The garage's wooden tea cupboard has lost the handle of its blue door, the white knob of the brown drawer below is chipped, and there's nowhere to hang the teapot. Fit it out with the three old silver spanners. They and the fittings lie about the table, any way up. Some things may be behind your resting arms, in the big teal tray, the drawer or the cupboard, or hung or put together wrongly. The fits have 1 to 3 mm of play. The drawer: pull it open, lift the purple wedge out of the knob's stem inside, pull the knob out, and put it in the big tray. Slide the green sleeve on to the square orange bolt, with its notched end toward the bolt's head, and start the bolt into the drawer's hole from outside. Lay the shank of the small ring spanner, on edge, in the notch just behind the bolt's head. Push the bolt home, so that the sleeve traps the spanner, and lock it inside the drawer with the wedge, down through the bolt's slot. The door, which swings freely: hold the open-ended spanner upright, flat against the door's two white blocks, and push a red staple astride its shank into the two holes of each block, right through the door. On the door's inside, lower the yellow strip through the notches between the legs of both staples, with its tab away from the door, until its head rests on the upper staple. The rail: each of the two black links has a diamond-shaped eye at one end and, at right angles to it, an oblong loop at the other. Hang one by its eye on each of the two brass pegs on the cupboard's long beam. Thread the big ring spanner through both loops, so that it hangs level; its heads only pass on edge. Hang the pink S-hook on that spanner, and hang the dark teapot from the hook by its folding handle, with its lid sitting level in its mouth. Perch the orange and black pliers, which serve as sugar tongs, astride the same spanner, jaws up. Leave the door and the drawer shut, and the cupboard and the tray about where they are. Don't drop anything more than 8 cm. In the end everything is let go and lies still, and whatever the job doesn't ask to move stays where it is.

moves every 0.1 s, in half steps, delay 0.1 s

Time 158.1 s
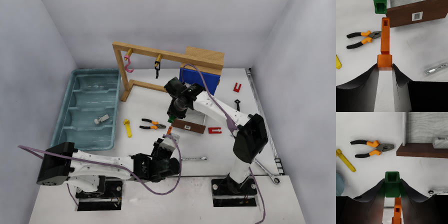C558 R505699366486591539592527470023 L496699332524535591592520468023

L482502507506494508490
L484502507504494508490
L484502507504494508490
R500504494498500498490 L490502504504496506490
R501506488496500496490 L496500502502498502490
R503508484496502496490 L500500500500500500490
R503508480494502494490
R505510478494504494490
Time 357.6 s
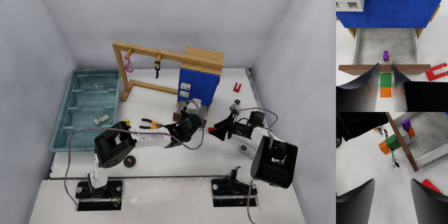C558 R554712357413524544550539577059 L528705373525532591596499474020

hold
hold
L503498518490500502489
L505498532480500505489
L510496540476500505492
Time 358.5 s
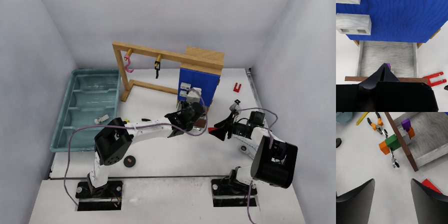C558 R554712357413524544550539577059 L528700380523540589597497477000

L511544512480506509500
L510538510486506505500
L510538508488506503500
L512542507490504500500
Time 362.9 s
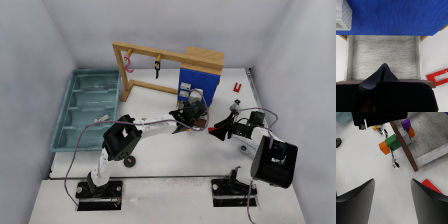C558 R554712357413524544550539577059 L531710382524549584596497474000

L488526497498498506500
L490524496498498506500
L492514498
L494508498
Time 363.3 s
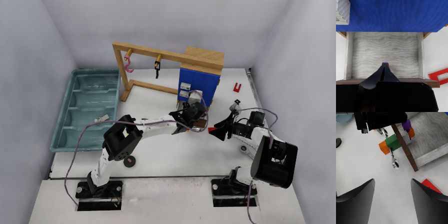C558 R554712357413524544550539577059 L530713382524550583597498474000

L494506500
L494506500
L494506500
L494506500
L494506498
L494506500
L494506500
L494506500
L494506500
L494506500
L494504500
L496504500
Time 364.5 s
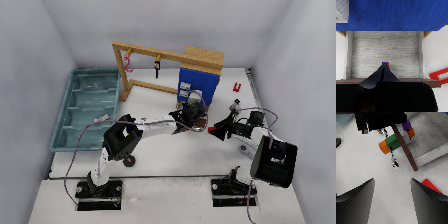C558 R554712357413524544550539577059 L530713382523550583597498474000

L496504500
L496504498
L496502498
R496502500508502490500 L494474498
R490504500513504481500 L492446498
R488504503519506473494 L470426499502496502514
R488504505519508471494 L448406500506494500508
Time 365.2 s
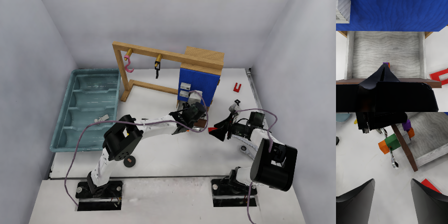C558 R553712356414525545551535578058 L530713382522551583597499474000

R494506510515510473495 L440394503510492498506
R499510512513512475500 L426382505516490495500
R499512512513512475500 L424386506518490495500
R498512510513512473500 L420400502516490499506
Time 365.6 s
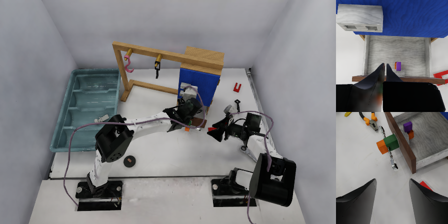C558 R551712356418531549556521580053 L522704382519549585598499478005

R496510510515512473494 L420402504516490499511
R499508512515512473494 L420398506518490497510
R499510512515512475495 L420398506518490497505
R501510514515514475500 L418396504518490499507
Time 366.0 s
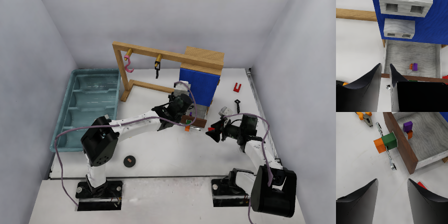C558 R549712356423536552559509580048 L511694383515545588599500484015

R501510512517514473500 L420396504518492499506
R503506514517514473500 L422402502518492499500
R503504516517514473493 L418406500518492501506
R505504516517516475493 L418406500518492501506
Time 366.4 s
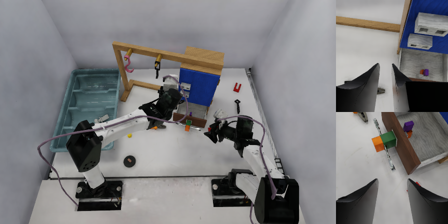C558 R547713356428541556561497580046 L500683384511538592599499489022

R505508514517516475495 L420408500516492501505
R505506514519516473500 L420406500516492499507
R507502518521516473500 L420408500516490499506
R507500520521516473500 L418414496516492501500
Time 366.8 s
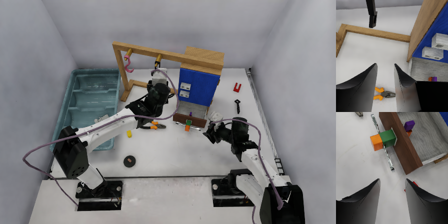C558 R545714356434545560561485578041 L489672385506532595600498494031

R509502520523516473493 L418418494514492503506
R509500520523516473493 L418420494514492505506
R509498520525516473495 L420418494514492505505
R509494522527516475500 L420420494512492505506
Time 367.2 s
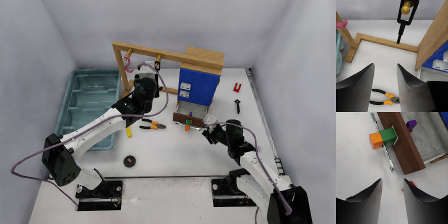C558 R544715355441549564560474575034 L478662387501525597600497500038

R509492524527516475500 L420420492512492505506
R509490524527516475500 L420420492512494503500
R507488524529518471494 L446432491510498504500
R505488524533518468494 L471446489508502502500
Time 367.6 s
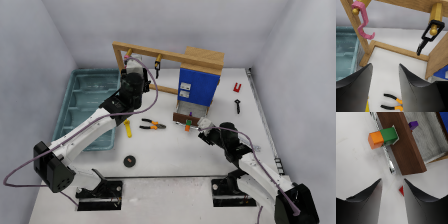C558 R542716356447550569558461572033 L466654387494520598600498507044

R505492522532520464492 L495460488504506502500
R509492524534522464500 L502466490504508502500
R511486526536524464494 L504466490504508500500
R511482528538524466500 L504464490504508500500
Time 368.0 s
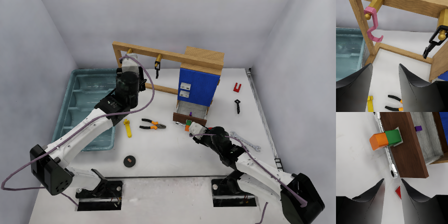C558 R539718355456551574550446567025 L463653387492520598600499508044

R511478528539524468494 L504464490506508500500
R509476526541524468500 L504464490506508500500
R509474524541524470494 L504462492506508500500
R507472522541522470500 L504464492506508498500
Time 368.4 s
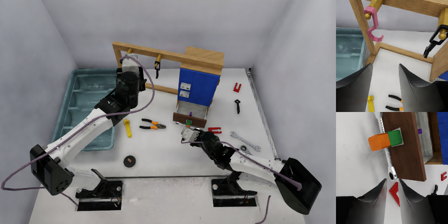C558 R537719356467549581540430559018 L463653387492520598600500508044

R509470522541524470494 L504462492506508498500
R507468520541522472500 L504462492506508498500
R507468518541522472494 L504462492506508498500
R505464516541522474500 L504462492506508498500
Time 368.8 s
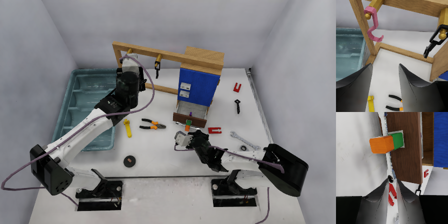C558 R536721357478544587527417549012 L463653387492520598600500508044

R501464516545522470500 L504462490506508498500
R497462516547522468500 L504462492506506498500
R497460518547522470500 L504462490506506498500
R495452520545522476500 L504462492506508498500
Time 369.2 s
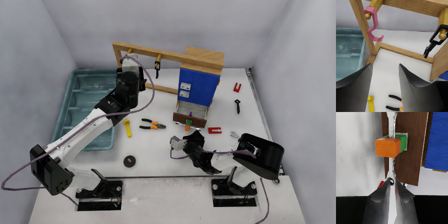C558 R535723358488536593508407537008 L463653387492520598600500508044

R495444522541520488492 L504462492506508498500
R493444522536518496491 L506462492506508498500
R499450522528516503500 L504462490506508498500
R503460522522514505500 L504462490506508498500
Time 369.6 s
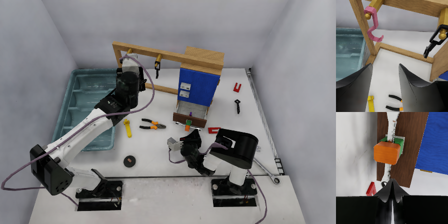C558 R534722360494524597496403524000 L463653387492520598600500508044

R507466524518514507500 L504462492506508498500
R511474524514512507500 L504462492506508498500
R509476520512512507500 L504462490506508498500
R505478514510510510500 L504462490506506498500
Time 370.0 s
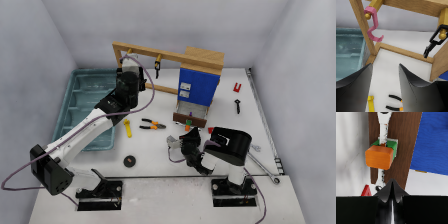C558 R534720362496520598495402520000 L463653387492520598600500508044

R500480510510508510500 L502462492506506498500
R500482508508506508500 L504462492506508498500
R502482508508506508500 L504462492506508498500
R502482506506508508500 L504464492506508498500
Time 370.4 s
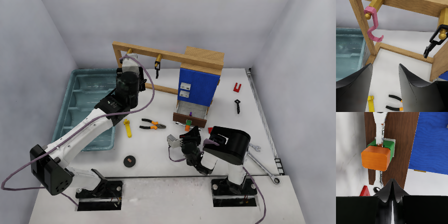C558 R534720363497519598496402519000 L463653387492520598600500508044

R500482506506508508500 L504462492506508498500
R500484506506506508500 L504462492506508498500
R500484506506506508500 L504462492506506498500
R502484504506506508500 L502462490506506498500
R502484504506508508500 L504462490506506498500
R502484506506508508500 L504462492506508498500
R502484506506508508500 L504462492506508498500
R502484504506508508500 L504462492506508498500
R502484504506508508500 L504462490506508498500
R502484506506508508500 L504462490506508498500
R502484506506508508500 L502464492506506498500
R502484506506508508500 L502466492506506498500
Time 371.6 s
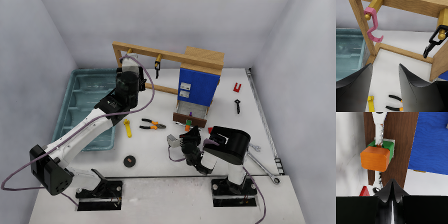C558 R534720363497519598496402518000 L463653387493520598600500508044

R502484504506508508500 L502468492506506498500
R502484504506508508500 L502468492504506498500
R504484504506506508500 L502468492504506498500
R506486504506508506500 L502468492506504498500
R506486504506506506500 L502468492506504498500
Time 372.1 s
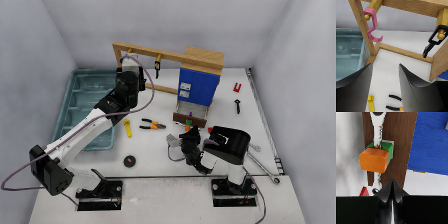C558 R534719364496518598496402518000 L463652387493520598600500507044

R506486504506508506500 L500468492506504498500
R506486504506506506500 L502470492506504498500
R504486502506506506500 L502470492506506498500
R504488502506506506500 L502470492506506498500
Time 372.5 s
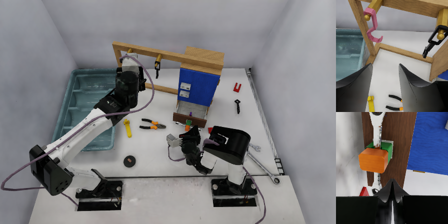C558 R534719364497518598497402518000 L463652387493520598600500507044

R506488502506506506500 L504470492506506498500
R506488502506506506500 L502470492506504498500
R509488512504506504500 L502470492506504498500
R511488524504508504500 L502470492506504498500
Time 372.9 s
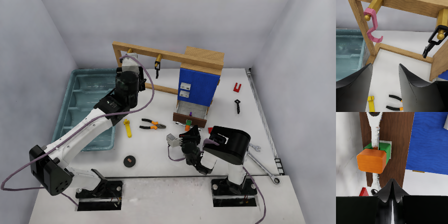C558 R534719364496517598498402517000 L463652387493520598600500507044

R513488531504506504500 L502470492504506498500
R510488536504504504500 L504470492506506498500
R508490542504506504500 L504470492506506498500
R506490550504510504500 L502470492506504498500
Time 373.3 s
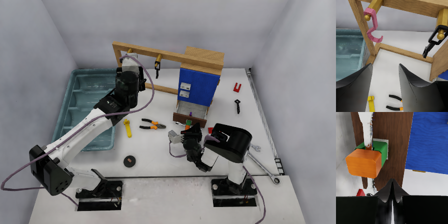C558 R537718368500517598498402517000 L463652387493520598600500507044

R507488564506520504500 L502470492506504498500
R509490572506526504500 L502470492506504496500
R511492572504530502500 L504470492506506496500
R517496561502530498500 L504470494506506496500
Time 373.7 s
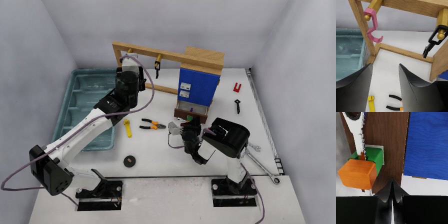C558 R537717377508516598502401516000 L463652387493520598600501507044

R520498547500528498500 L504470492506506496500
R517500527500520498500 L502470492506504498500
R517500521500518498500 L502470492506504496500
R517500519500518500500 L502470492506504496500
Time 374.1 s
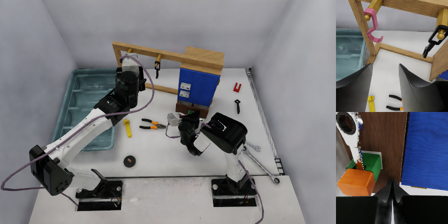C558 R538717385517516597502401516000 L463652387493520598600501507044

R517500521502518502500 L502470492506504496500
R519500523502518502500 L502470492506504496500
R517500517502516502500 L502470492506506496500
R517500515502514502500 L504470492506506496500
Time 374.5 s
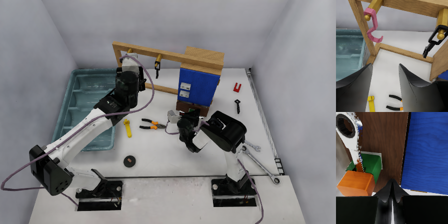C558 R539717388521516596502401516000 L463652387493520598600501507044

R517500515502512502500 L504470492506506496500
R517500515502510502500 L502470494506504498500
R515500511502510502500 L502470494506504498500
R512500507502508502500 L502470494506504498500
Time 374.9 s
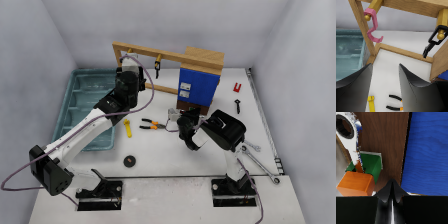C558 R540717390524516596502401516000 L463652387493520598600501507044

R508500506502506502500 L502470494506504498500
R508500504502506504500 L502470494506504496500
R508500504504506504500 L502472494504504496500
R508500504504506504500 L502472494504504496500
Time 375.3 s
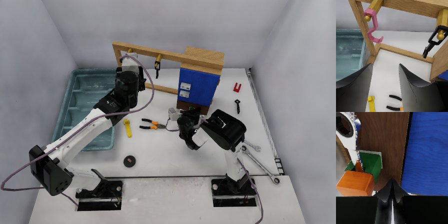C558 R540717390524516596502401516000 L463652387493520598600501507044

R508500504504506504500 L502474494504504498500
R506498504504506504500 L502478494
R506496504504506504500 L502482494
R504494504504506504500 L502482494
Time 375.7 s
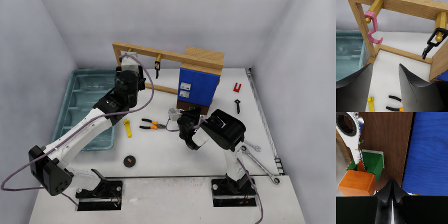C558 R541718390524517596502401517000 L463651387493519598600500507044

R504494504504506504500 L502482494
R504494504504506504500 L502480494
R504494504504506504500 L502482494
R504494504504506504500 L502482494
R504494504504504504500 L500484494
R504494502504504504500 L502486494
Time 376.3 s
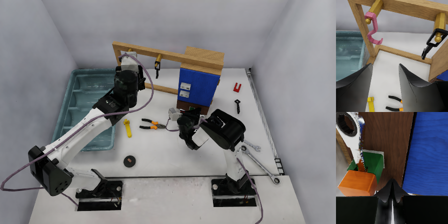C558 R541718391525516595502401516000 L463650387494519598600500506044

R504494502 L502486494
R504494500 L502486494
R504494500 L502486494
R504494500 L502486494
R504494500 L502488496
R504494500 L502492498
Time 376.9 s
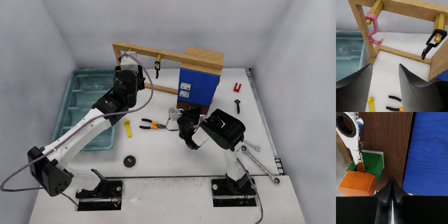C558 R541718391525516595503401516000 L463649386494518598600500506044

R504494500 L502498500
R504494500
R504496500
hold
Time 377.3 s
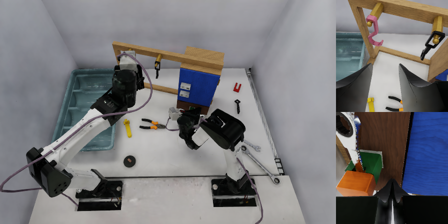C558 R541717391526516595504401515000 L463648386495518598600499506044

hold
hold
R502500506
R507500514500496500500
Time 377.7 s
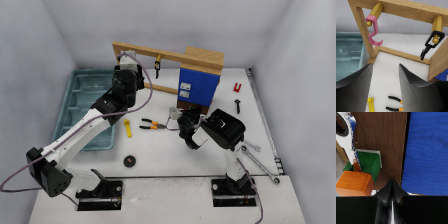C558 R541717391526515595504401514000 L463648386495518598600499505044

R511500520
R511500522500492498500
R513500525498488498500
R517500531500488498500
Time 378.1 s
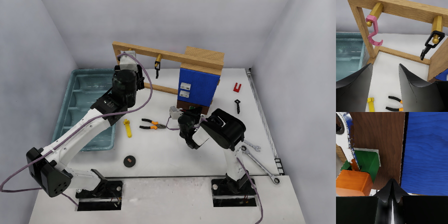C558 R542717391527515595505401514000 L463648386495518598600499505044

R522500537500486498500
R526500543498484498500
R528500549498484498500
R530500551498484498500
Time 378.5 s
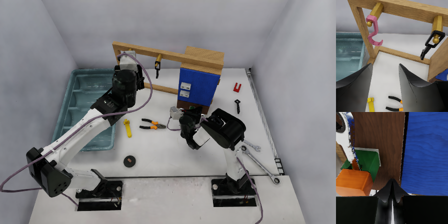C558 R543717392524514596504401514000 L463648386495518598600499505044

R532500551498484498500
R530500549500484498500
R530500547500484498500
R532500547500484498500
